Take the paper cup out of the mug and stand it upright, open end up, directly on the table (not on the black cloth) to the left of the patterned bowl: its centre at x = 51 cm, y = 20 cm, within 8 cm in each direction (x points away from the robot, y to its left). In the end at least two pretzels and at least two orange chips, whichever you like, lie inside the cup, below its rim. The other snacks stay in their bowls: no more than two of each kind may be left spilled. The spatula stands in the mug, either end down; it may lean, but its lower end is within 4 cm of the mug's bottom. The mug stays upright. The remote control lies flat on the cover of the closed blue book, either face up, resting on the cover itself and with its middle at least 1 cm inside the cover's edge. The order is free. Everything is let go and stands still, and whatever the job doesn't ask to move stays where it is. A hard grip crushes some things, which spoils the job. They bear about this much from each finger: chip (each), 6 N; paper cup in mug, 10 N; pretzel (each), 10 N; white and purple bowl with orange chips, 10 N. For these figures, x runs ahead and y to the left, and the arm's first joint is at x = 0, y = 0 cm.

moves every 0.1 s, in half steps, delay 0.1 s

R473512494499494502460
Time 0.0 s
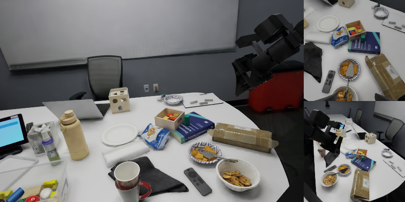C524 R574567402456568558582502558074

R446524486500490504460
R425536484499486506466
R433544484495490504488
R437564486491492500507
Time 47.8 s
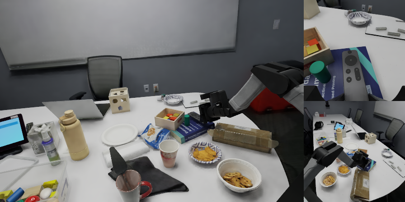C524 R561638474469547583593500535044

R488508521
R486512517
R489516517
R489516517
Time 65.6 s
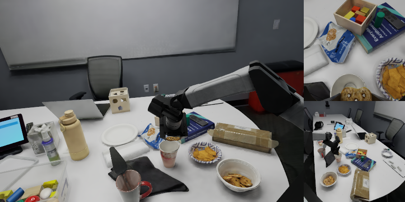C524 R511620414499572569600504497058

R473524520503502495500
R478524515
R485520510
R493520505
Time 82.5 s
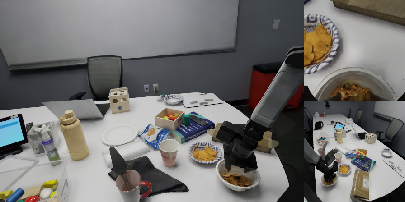C524 R570645387509585553598502481056

R496484500
R499490502
R501496503
R503498504
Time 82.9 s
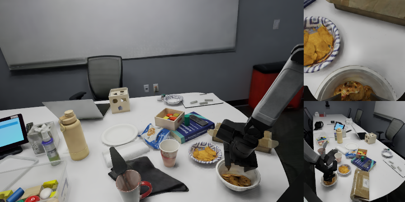C524 R569643386508584553598503480056

R503500504
R500498504
R501500503
hold
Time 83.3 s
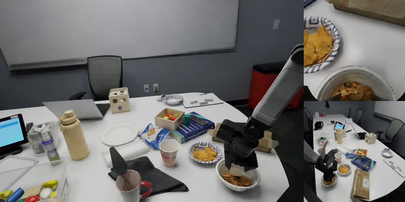C524 R569643386508584553598503480056

hold
hold
R499462502499504502500
R496426503494510503500
R477424526488518505500
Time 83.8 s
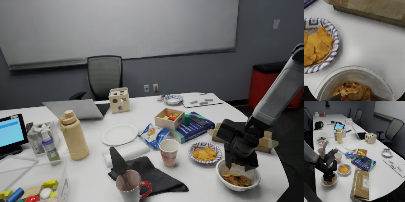C524 R570641386509584553598502479056

R452440549483526506500
R457474540481524506500
R468512530474526502483
R476538519465526497483
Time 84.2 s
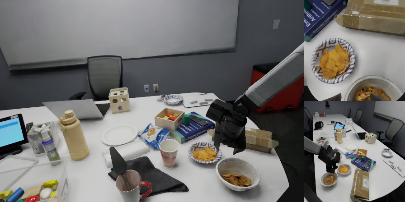C524 R561627396508584553595510469051

R467544527462528499494
R452534542466530504508
R445526545467530507500
R445528543467530507500
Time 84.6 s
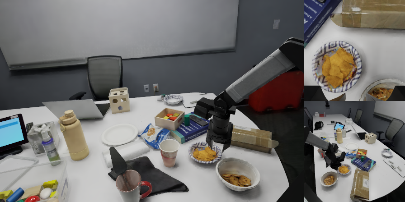C524 R554630404514590542590506456039

R452534538465530506500
R463540530466530504500
R472542521466528504500
R483540506470522501500
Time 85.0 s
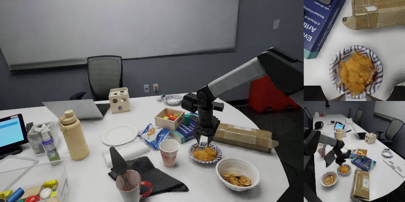C524 R543631415515593533582507444039

R497548496473516499500
R508554490478510499500
R512560491480506498500
R511558497484506500500
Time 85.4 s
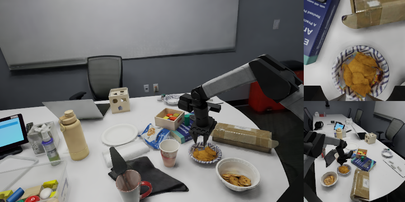C524 R542635417517595525578502438039

R506552501486506501500
R501548503489504503500
R497544505489504503500
R496544507491504504500
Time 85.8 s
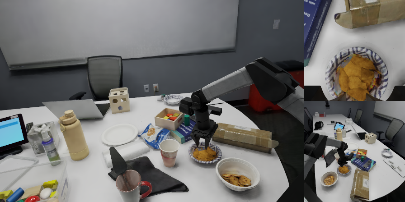C524 R543638417519596523578500437039

R496544507491504504500
R498540504491504504500
R495534504493504505500
R494530503493502505500
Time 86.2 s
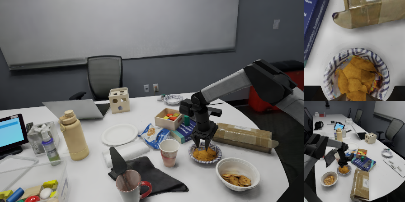C524 R544640418519596522577499436039

R493530505493502505500
R494530503493502505500
R494530503493502505500
R497528501493502505500
R497516501
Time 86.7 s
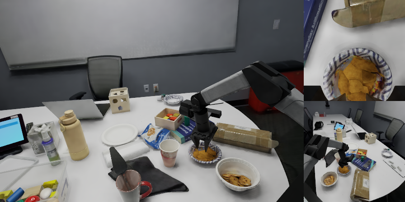C524 R544642418519596520577498436039

R494504503
R491496504
R491496504
R495496504
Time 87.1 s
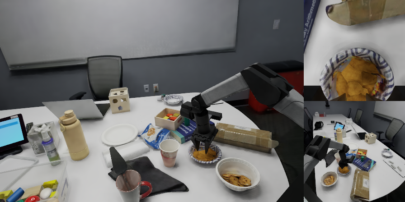C524 R544644418517597517576498435039

R497496501
hold
hold
hold
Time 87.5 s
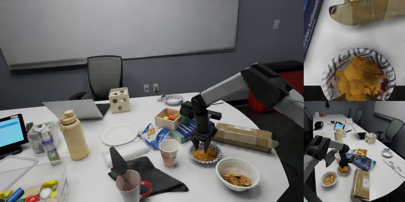C524 R543644419516597518576500435039

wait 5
R503504499
R505510498499500497500
R506516501
R506520501
R504522500
R505528498497502496500
R508534498
R508532498
R507530499
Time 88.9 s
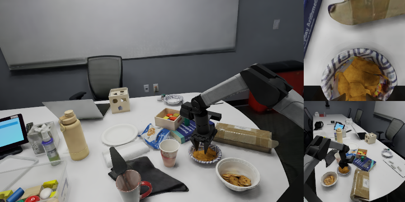C524 R543646419517597518576499435039

R505526503
R504526502
R506530501
R508532498
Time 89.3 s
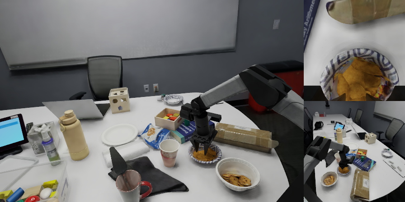C524 R543647419517597518576499435039

R508532498
R511530497
R512532495496502495500
R512528495496502495500
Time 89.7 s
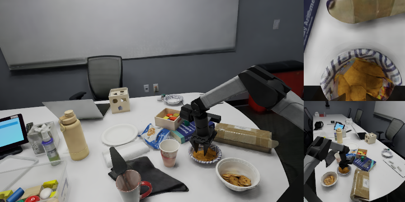C524 R543648419516597518576500435039

R512526495496502495500
R511522497
R508518498
R508518498
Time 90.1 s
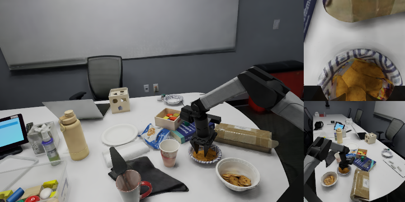C524 R543650419517597518576498435039

R508516498
R506508501
R504506502
R502504501
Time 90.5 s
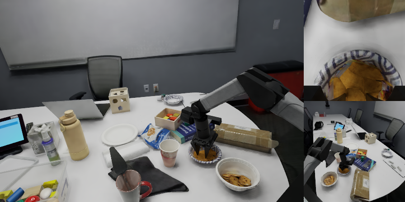C524 R544651418518597517576497435039

hold
R500500500
hold
hold
hold
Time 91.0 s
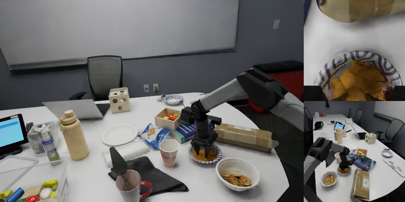C524 R544651419518597516576497435039

R500500500500500500494
R500500500500500500494
hold
hold
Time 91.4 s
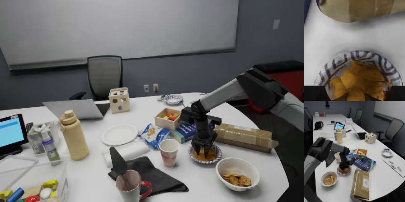C524 R544651419518597516576497435034

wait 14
R500500500500500500504
hold
R500500500500500500496
hold
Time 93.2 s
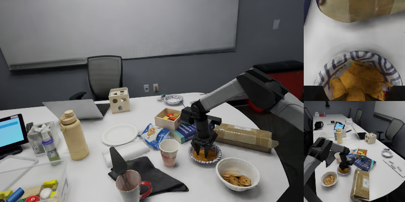C524 R544651419518597516576497435036

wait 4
R498492499
R497484496
R494470494
R493454492
R493430492
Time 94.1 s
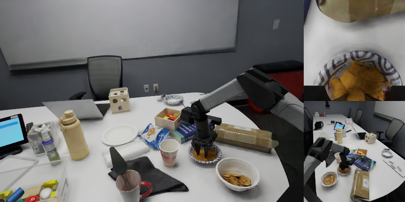C524 R544651418518597516576497435034

R493408496
R489408503
R483414511508502507500
R480422512509502509500
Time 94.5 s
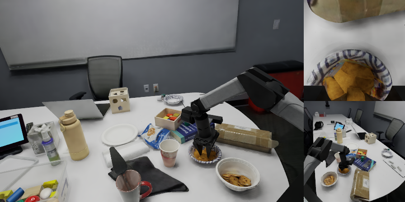C524 R546648416522597513575492435034

R480434512510500508500
R483438511508500507500
R483438511508500507500
R482442513510500508500
